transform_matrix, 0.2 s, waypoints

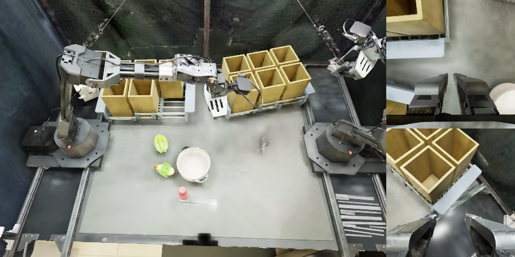R 212 -446 216, 39 41 -82, 82 -55 11, 40. L 95 -34 128, 13 -14 -98, -97 -20 -10, 7. Camera -380 9 831, 49 4 -87, 4 -100 -3
right matrix: 0.408 0.825 0.392 0.212 0.722 -0.554 0.415 -0.446 0.559 0.114 -0.821 0.216; gripper: 0.040
left matrix: 0.184 -0.974 0.131 0.095 -0.970 -0.202 -0.138 -0.034 0.161 -0.102 -0.982 0.128; gripper: 0.007

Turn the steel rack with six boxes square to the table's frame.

right matrix: 0.407 0.826 0.391 0.212 0.723 -0.553 0.415 -0.446 0.558 0.114 -0.822 0.216
left matrix: 0.232 -0.956 0.181 0.093 -0.946 -0.265 -0.187 -0.079 0.227 -0.128 -0.965 0.122; gripper: 0.002
